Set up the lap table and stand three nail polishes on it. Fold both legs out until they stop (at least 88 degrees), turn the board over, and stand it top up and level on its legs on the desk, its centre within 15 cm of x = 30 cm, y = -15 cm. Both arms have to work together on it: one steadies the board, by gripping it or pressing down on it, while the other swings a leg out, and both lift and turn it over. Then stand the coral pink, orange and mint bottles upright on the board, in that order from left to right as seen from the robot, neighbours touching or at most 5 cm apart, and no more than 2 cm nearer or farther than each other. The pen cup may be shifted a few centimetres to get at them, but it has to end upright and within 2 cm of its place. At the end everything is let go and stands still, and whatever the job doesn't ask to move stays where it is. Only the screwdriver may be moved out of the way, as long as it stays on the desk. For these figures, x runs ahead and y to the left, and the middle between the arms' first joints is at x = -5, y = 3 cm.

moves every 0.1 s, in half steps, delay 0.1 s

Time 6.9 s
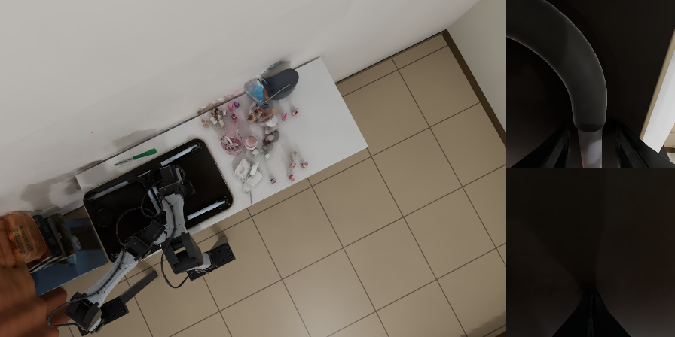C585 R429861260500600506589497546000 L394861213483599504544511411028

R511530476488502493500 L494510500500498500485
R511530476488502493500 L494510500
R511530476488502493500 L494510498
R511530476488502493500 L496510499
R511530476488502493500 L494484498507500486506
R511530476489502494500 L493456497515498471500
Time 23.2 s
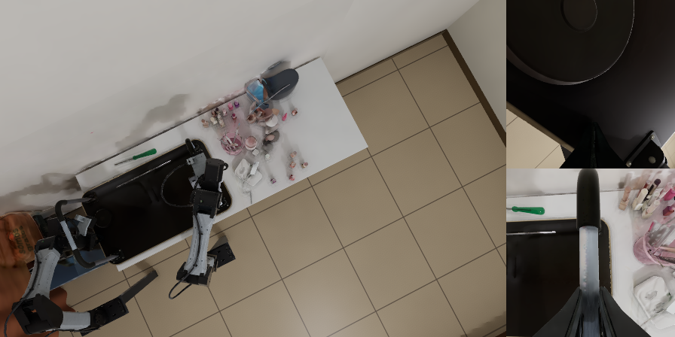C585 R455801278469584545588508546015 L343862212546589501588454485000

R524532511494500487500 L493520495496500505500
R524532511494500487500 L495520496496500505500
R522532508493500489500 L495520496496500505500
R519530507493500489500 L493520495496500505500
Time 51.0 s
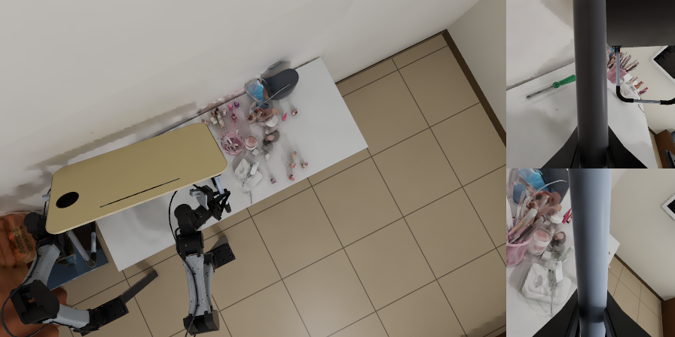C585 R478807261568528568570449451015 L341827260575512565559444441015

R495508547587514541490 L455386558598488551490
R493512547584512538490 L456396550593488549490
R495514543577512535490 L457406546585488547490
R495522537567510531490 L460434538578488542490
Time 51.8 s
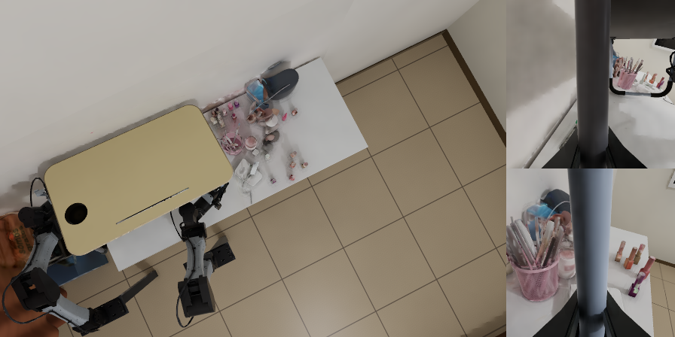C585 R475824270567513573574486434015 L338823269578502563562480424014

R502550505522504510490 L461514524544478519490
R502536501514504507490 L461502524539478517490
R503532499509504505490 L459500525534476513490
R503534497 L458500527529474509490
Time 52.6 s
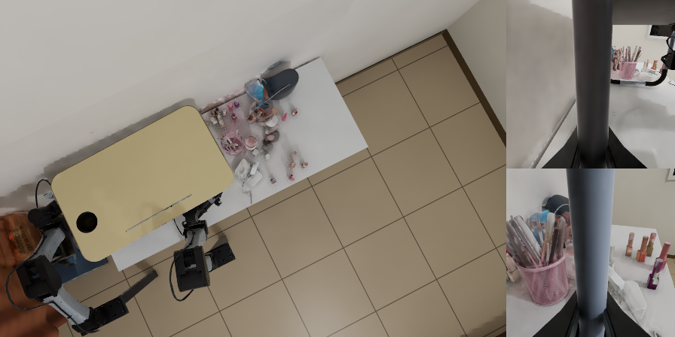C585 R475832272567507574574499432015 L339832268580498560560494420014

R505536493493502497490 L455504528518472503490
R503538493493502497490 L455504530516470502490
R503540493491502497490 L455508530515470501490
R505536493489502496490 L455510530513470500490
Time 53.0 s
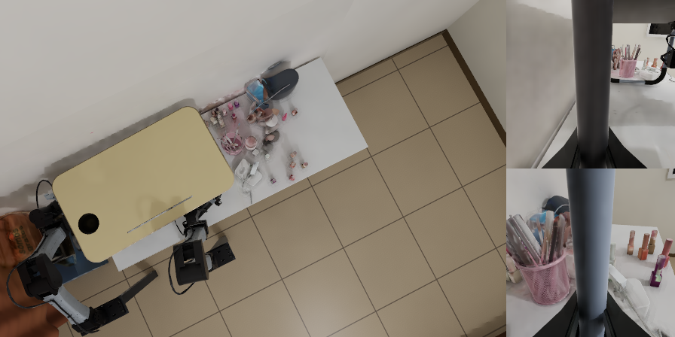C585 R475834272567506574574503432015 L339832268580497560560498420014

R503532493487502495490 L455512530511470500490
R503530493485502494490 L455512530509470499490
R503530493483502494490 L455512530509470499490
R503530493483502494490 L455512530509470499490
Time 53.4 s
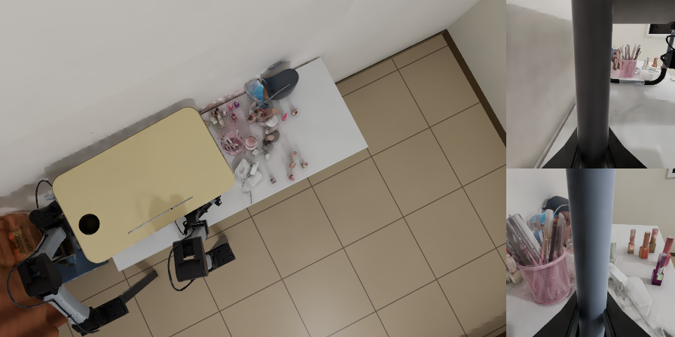C585 R475834272567505574574503432015 L339832268580497560560498420014

R503530493485502494490 L455512530509470499490
R505528493485500494490 L455512528509470499490
R505526493485500494490 L458512527507470498490
R505524493483500494490 L458512527504472500490
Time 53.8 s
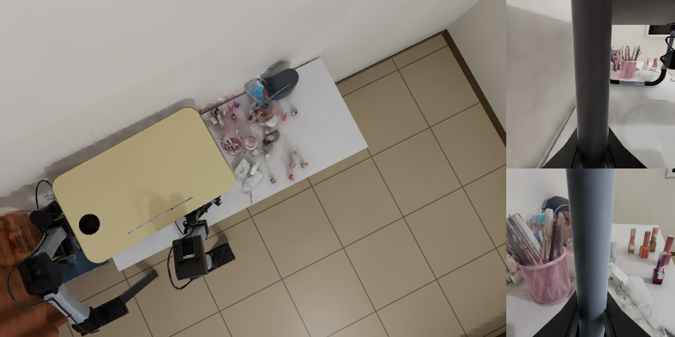C585 R475834272568505574573504432015 L339832268580496559559500420014

R505524491483500494490 L458512527504472500490
R503524493483500494490 L458512527504472500490
R503522493485500494490 L458512527504472500490
R504520495486500493490 L460512528504472500490
R504520495486500493490 L460512528504472500490
R504520495485500494490 L460512528504472500490
R504520495485500494490 L460512528504472500490
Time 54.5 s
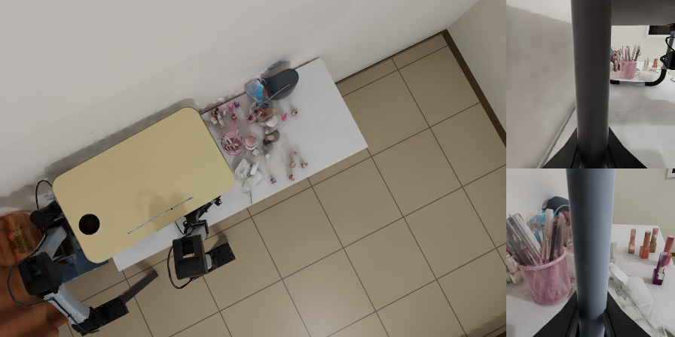C585 R475834272568505574574504432015 L339832268580496559559500420014

R504520495485500494490 L460512528504472500490
R504520495485500494490 L460512528504472500490
R504520495485500494490 L460512528504472500490
R504520495485500494490 L460512528504472500490
R504520495485500494490 L460512528504472500490
R504520495485500494490 L461512526504472500490
R500500500500500500490 L500500500500500500490
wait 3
R501504498498500499518 L497500501500498500519
R501502498498500499518 L497500501500498500519
R501500498502500501515 L497500501500498500516
R498460510527502512500 L516500502
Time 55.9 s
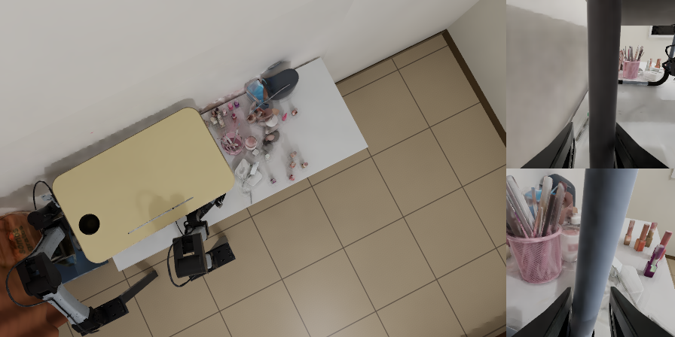C585 R475841270567512574574488434032 L335832268579496561561500421032

R500456511533504514500 L524500505
R501458509533504514500 L522500504
R501458509531504514514 L518500504500502500518
R500460511531504514514 L515500501500502500518
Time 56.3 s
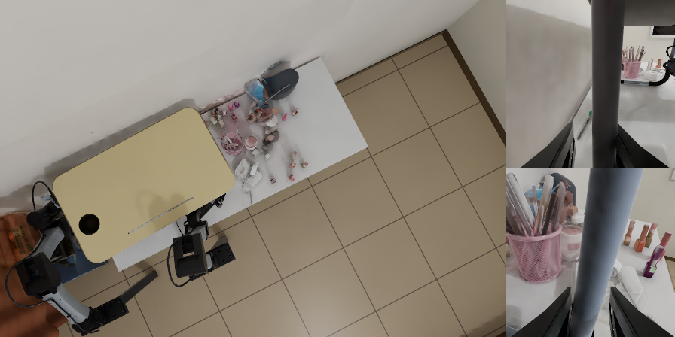C585 R476841270567512573574489433037 L336832269579496562562499421040

R498460512529502513508 L509500499502502501510
R493462512526500510500
R495468509521498508500
R493476506514498503500
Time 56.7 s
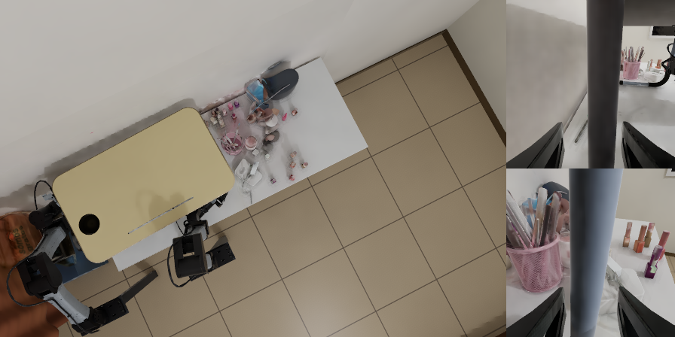C585 R476838271569508572573498431045 L338832269579496561561499421049

R477490483508498501500 L481506482502492501500
R456504462 L462510469502482501500
R460516447495498502500 L448516457502474501500
R479524441488502504500 L432500453505466504500
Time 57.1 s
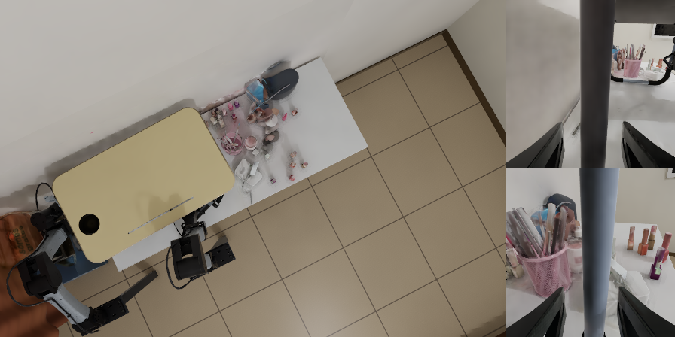C585 R469836268566506575575503434045 L335838265576497565565494424049

R501528445481506506500 L427476456512464507500
R507546452470506506500 L431460457515464510500
R509566454462504505500 L455452472517476511500
R510578455454502502500 L475454486515486510500
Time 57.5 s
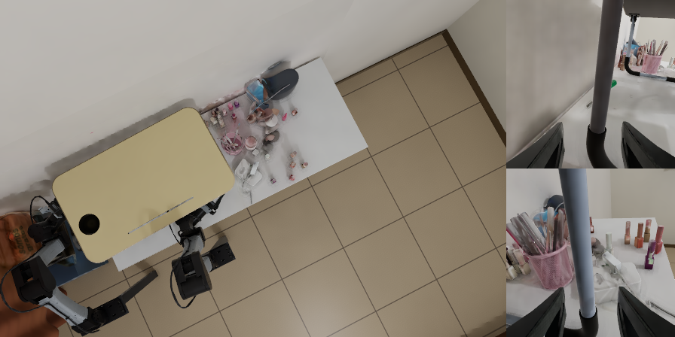C585 R470834262567510573573509432045 L325841258563499577577493437049

R512586455449500505500 L489458496516494508500
R512584455449496506500 L496462494512498507500
R515580461447490510500 L498462495511498506500
R514576467446486512500 L498466495509498505500
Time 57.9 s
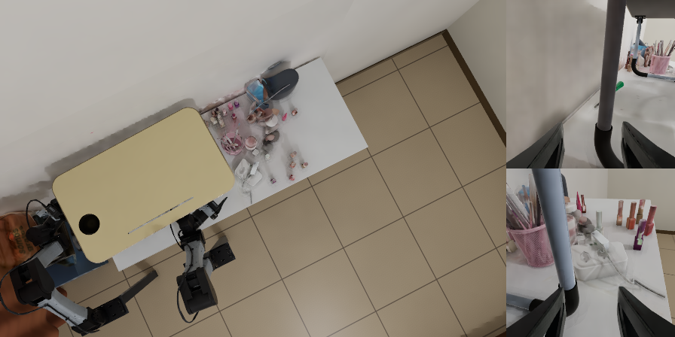C585 R471841257566525571573503431045 L324840258562498579579496438049

R511574470444478513500 L498468495509498505500
R502572473441468514500 L497476497507500505500
R507556475447462517500 L497490497
R513540477453460517500
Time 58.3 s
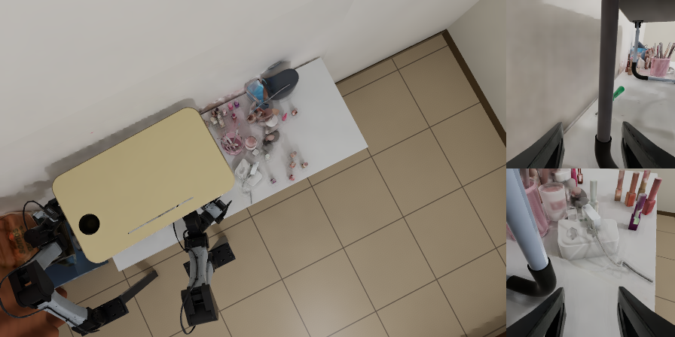C585 R476847253559543569577498436045 L324835258561496579579500439049

R523524479462460516500 L501504498
R523516483469458514500 L503504499
R523512483472458513500 L503504499
R520510486474456514500
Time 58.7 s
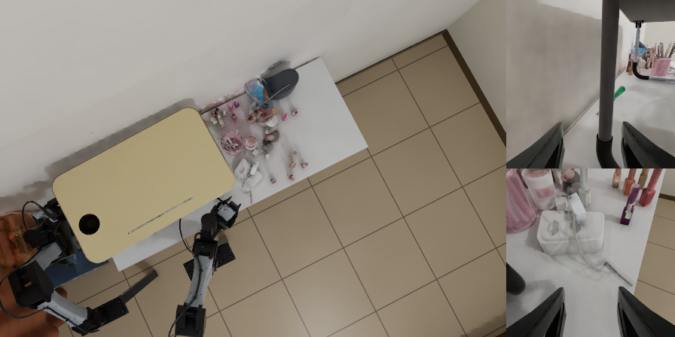C585 R486846249550552569581500441045 L323835258561496579579501439049

R525498490482456508500
R532488495488458504500
R515490499493462502500
R519506501488470504493
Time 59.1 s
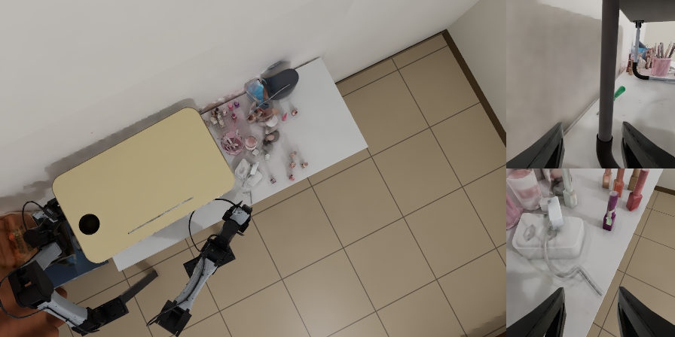C585 R498841246546555570584499446045 L323835258561496579579501439049

R529522496482480508493
R549534488479490511495
R538526489482494508500
R537518510485488507500
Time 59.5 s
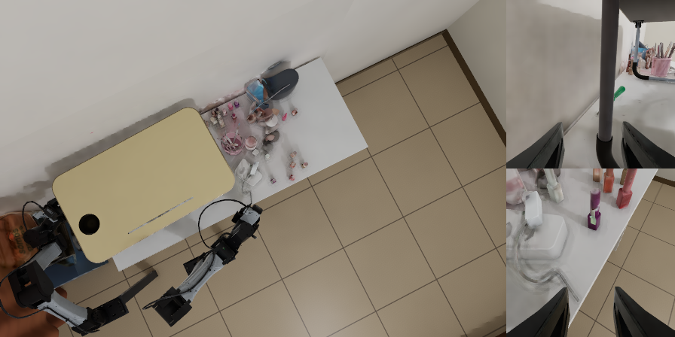C585 R507845243543563565584499446039 L323835258561496579579501439049

R545506529487482506500
R553508537486482508500
R556516538488482510500
R553522541486482514500
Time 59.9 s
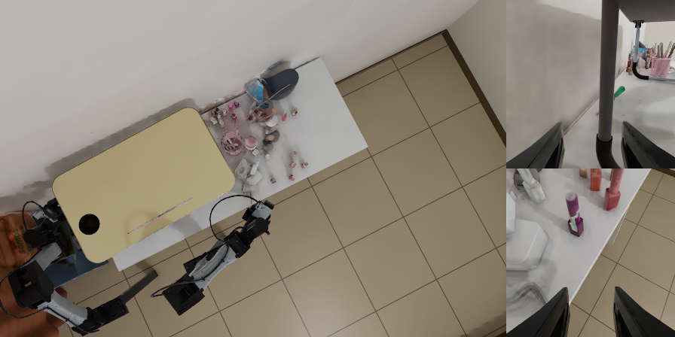C585 R517845248539568562586497449039 L323835258561496579579501439049

R544528538486482516500
R543518539489484513500
R540506541492484510500
R545498546495486509500
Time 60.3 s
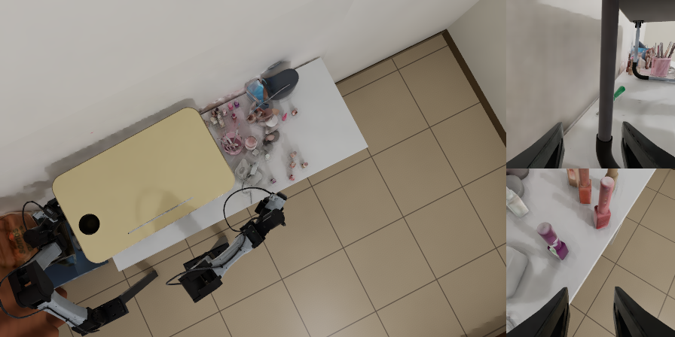C585 R528845255535571561588498452039 L323835258561496579579501439049

R528502534497488509500
R525506535495486509500
R522510538494486511500
R526510544494484511500
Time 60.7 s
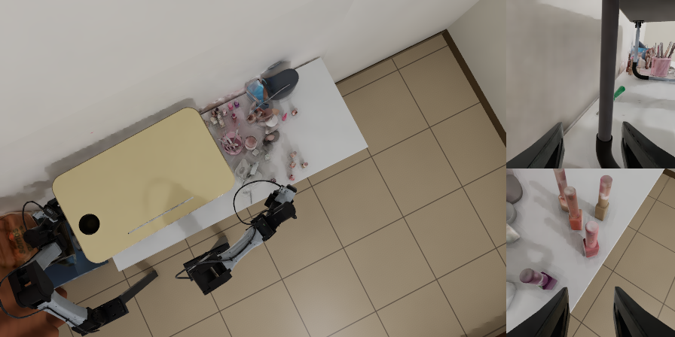C585 R537842262535570562589497454039 L323835258561496579579500439049

R510514531494486511500
R498518527493486512500
R493524525491486514500
R496524528491486514500
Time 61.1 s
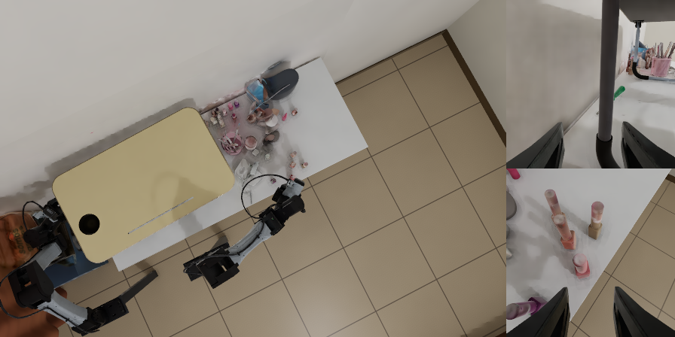C585 R543840267534571562589497455039 L323836258561496579579500439049

R492524527491486514500
R485526522491486514500
R484526520491486512500
R485528518493488512500
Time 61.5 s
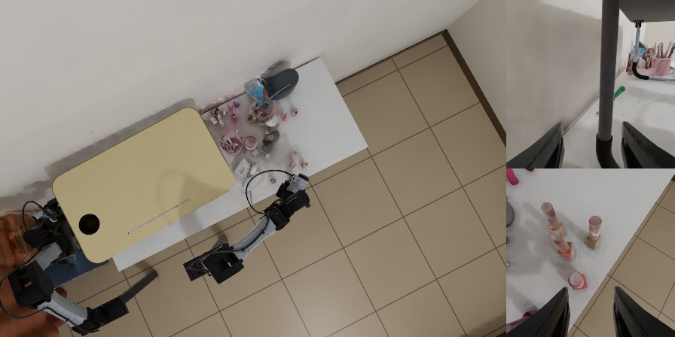C585 R545839271532572562590497456039 L323836258561496579579500439049

R485528518493488512500
R487528519493488512500
R484526515493488512500
R481528510493488512500
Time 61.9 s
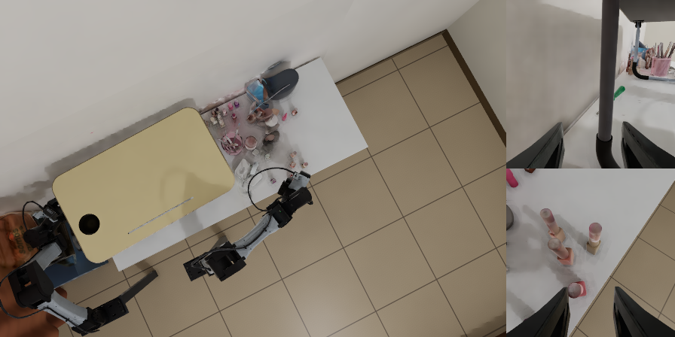C585 R547838273532572562590497457039 L323836258561496579579500439049

R476530506493488512500
R474530505494488511500
R477530504494488511500
R476530506494490511500
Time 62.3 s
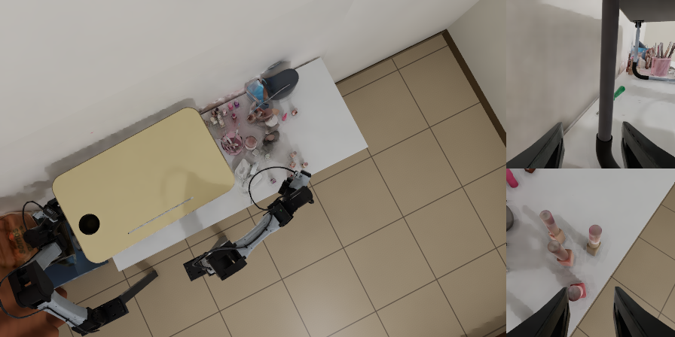C585 R546839273530573561591497458039 L323836258561496579579500439049

R479526505497490509500
R486516503498494506500
R493504502
hold
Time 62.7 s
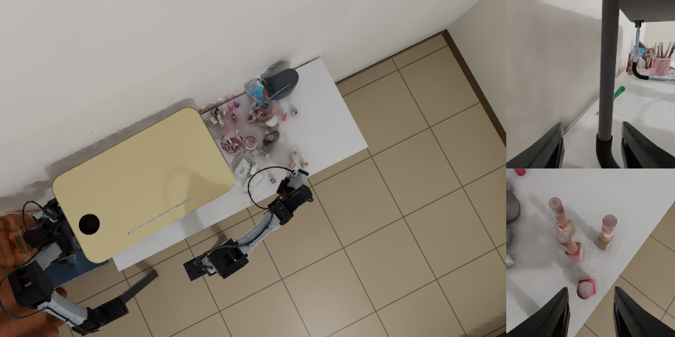C585 R544842274525575561592500462039 L323836258561496579579500439049

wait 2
R491480479
R479460460
R477458459
R464440453510504491500
